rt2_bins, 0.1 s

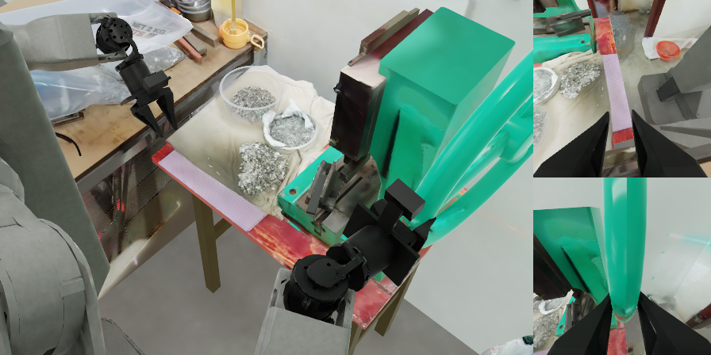R 461 -369 340, 97 -9 -21, -10 -99 -5, 34. L 445 182 106, -11 -76 -65, -99 14 1, 33. Camera -7 -512 1004, 45 41 -80, 69 -73 1

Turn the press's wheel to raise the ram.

0 129 128 120 127 118 127 255 128 128 128 128 128 128 158
